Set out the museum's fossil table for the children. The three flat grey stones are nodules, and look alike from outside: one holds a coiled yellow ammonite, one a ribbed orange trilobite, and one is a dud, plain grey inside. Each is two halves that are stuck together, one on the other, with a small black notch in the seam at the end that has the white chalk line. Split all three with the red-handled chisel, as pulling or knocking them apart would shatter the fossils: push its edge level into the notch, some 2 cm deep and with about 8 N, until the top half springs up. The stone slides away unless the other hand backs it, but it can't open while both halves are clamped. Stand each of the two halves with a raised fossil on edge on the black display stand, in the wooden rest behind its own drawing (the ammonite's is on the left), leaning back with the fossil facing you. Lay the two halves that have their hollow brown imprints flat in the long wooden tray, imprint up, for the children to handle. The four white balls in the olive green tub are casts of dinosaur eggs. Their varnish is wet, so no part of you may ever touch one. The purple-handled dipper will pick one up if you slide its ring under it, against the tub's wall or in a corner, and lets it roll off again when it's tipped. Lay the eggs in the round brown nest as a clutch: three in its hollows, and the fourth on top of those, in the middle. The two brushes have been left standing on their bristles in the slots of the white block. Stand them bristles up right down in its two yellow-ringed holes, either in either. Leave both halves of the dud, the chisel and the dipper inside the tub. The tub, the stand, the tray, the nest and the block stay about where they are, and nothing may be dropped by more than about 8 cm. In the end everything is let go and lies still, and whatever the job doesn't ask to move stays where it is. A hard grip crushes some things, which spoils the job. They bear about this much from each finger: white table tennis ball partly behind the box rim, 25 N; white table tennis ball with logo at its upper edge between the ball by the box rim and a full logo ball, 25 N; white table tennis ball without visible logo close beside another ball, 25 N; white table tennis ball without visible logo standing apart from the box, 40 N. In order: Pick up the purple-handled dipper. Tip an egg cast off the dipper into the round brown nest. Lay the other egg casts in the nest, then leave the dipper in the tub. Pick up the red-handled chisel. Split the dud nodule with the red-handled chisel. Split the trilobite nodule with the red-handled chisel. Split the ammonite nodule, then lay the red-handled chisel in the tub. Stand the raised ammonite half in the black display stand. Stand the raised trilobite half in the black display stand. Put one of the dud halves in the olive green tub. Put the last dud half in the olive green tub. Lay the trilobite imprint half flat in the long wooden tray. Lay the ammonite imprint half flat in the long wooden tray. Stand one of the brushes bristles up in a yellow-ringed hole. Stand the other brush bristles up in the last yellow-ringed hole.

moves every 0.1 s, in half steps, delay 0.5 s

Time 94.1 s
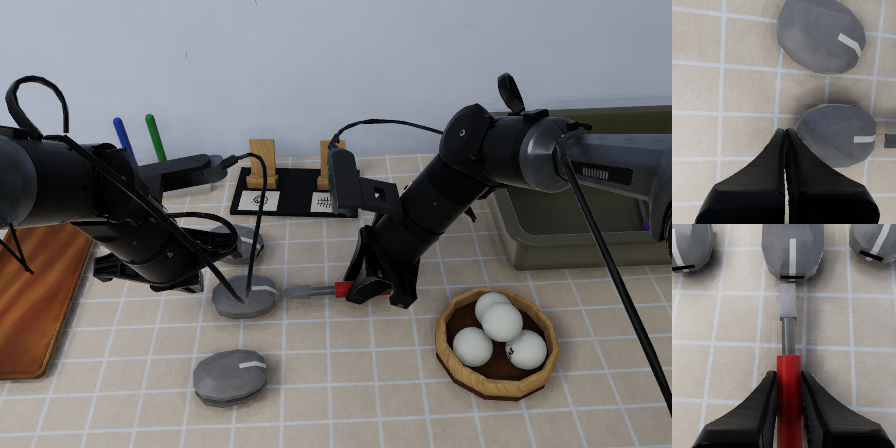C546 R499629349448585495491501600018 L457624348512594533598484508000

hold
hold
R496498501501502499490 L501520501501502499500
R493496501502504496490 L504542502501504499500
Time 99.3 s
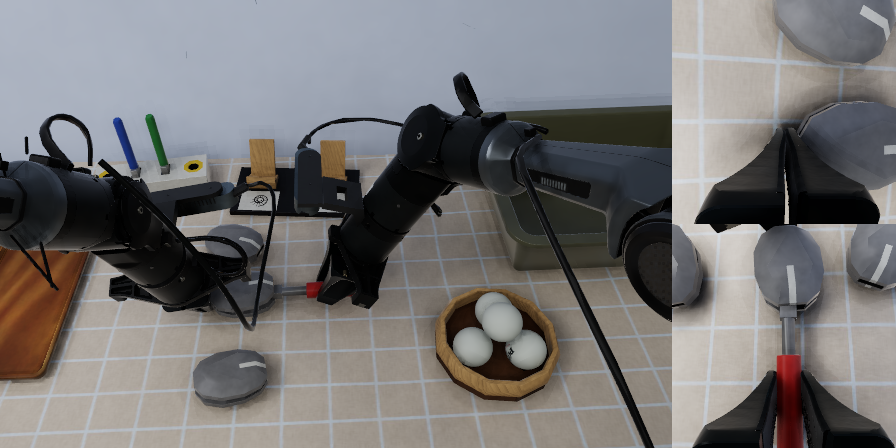C546 R491630349451587495496503600018 L458633348513594532599485505000

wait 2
R524498502 L493480501
R545498505 L485464498
R556500505 L480440516506508500500
R563502512 L477424537508514500500
R553498516503506500490 L481442580514532501500
R539494516503510500490 L483466611518544499500
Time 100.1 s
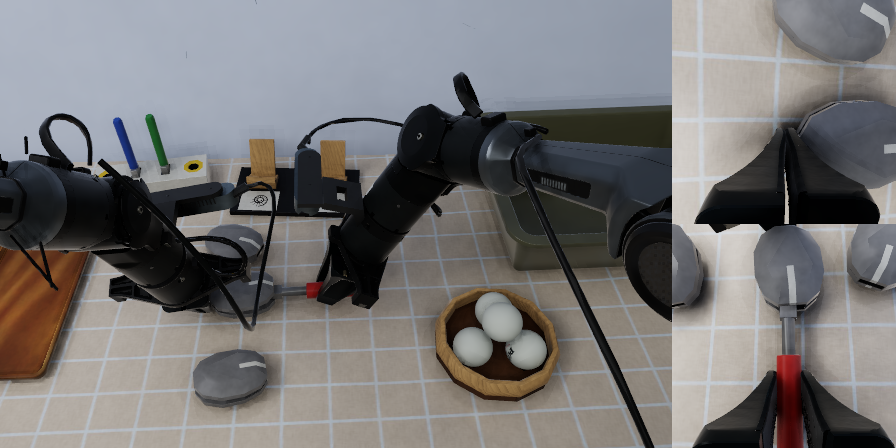C546 R492629348451587495495503600018 L458632347513594532599484505000

R500494535501544501490 L484500610517548501500
R470496553500576503490 L485528593511544500500
R460510551497574503490 L491534560506532500500
R462522538497552503490 L494532538503520500500
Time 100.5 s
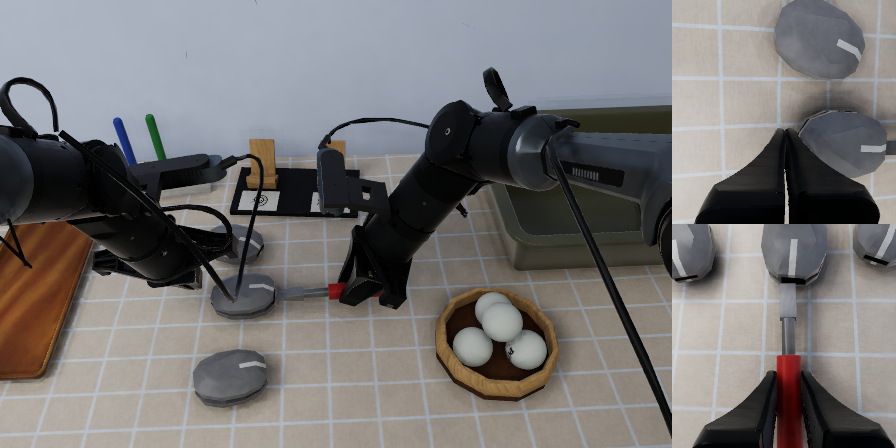C546 R500628348451587495494503600018 L456621353517592535599484497000

R475522523497524500490 L495522518501510501500
R486520521499512499490 L497514508
R494514520500506497490 L496510504
R497510517 L496508504
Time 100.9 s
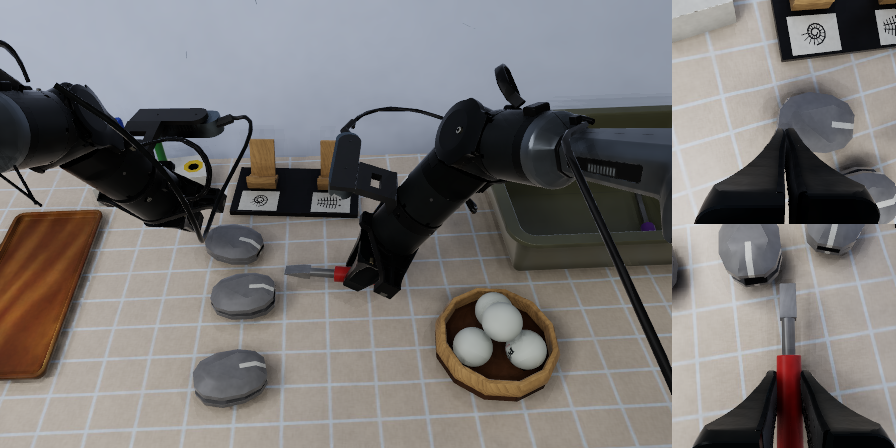C546 R497627354451587510523502597018 L454622370527589538594484471000

R501510513 L494508503
R504510507 L496510501
R505512506 L496508501
R505512506 L496504501
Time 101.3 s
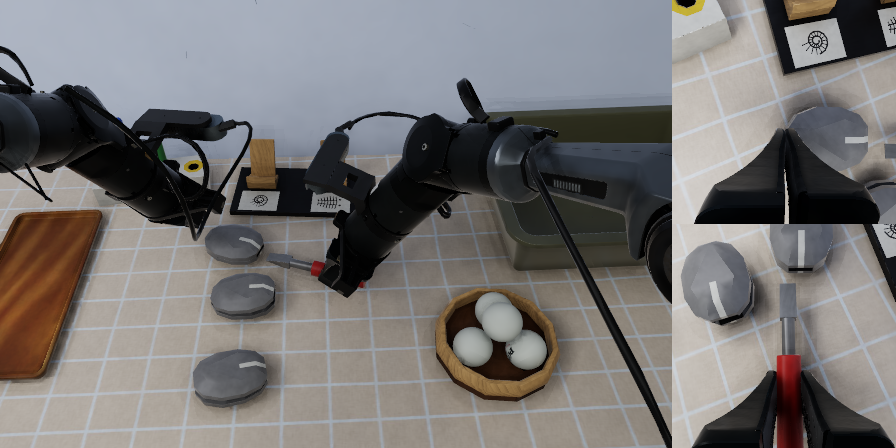C546 R492629355452587513532503595018 L454624372528588538593485466000

R505512506
R505510506
R504506504
R503502503
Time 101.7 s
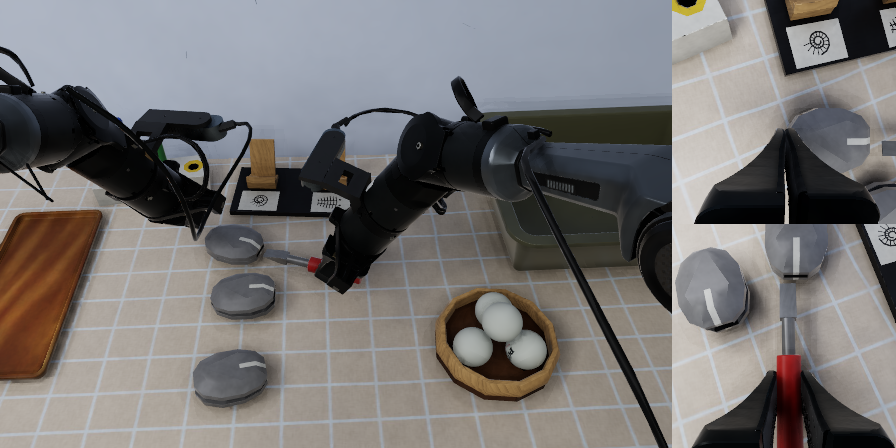C546 R492629356452587514532502595018 L454624372528588537593485467000

hold
hold
hold
hold
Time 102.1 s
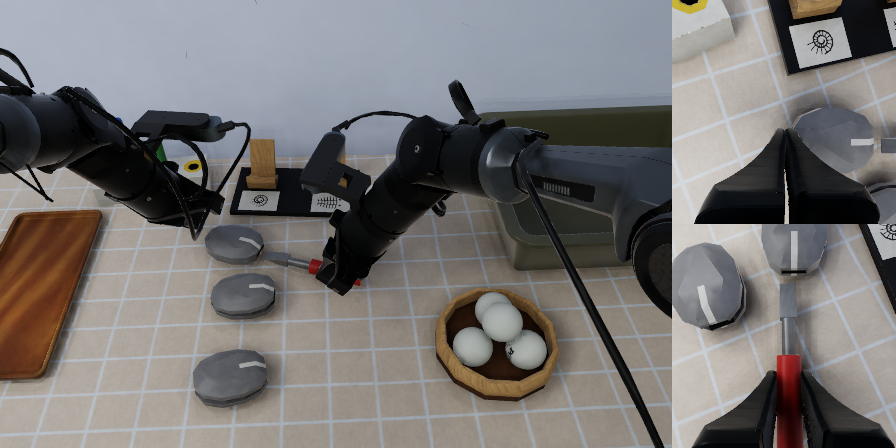C546 R492630357453587514532502595018 L454625372528588537593485467000

R499500501 L499522501
R494500503 L500544503499502501500
R491500502500502500490 L503546503
R489500502 L504536502
R487500501 L506520503
R483500499 L507514502
R483500497 L507510499
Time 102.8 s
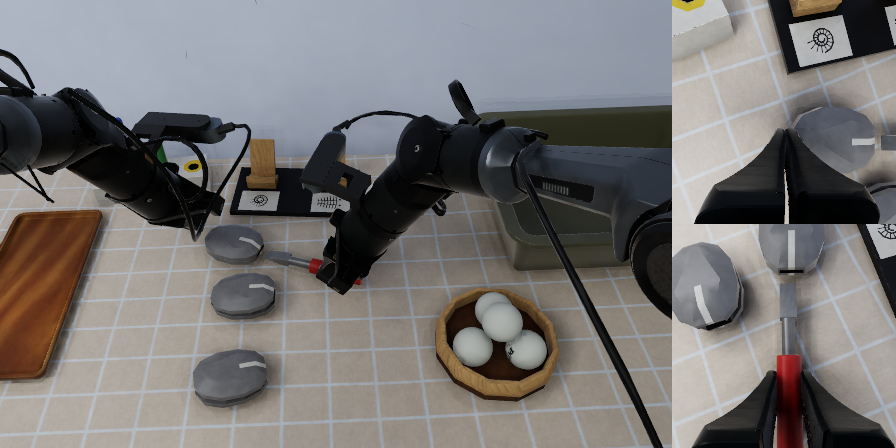C546 R492630357453587514533502594018 L454627372528589536593484466000

R483500497 L506508497
R485500495 L503506497
R486500497 L504506499
R487500495 L504506499
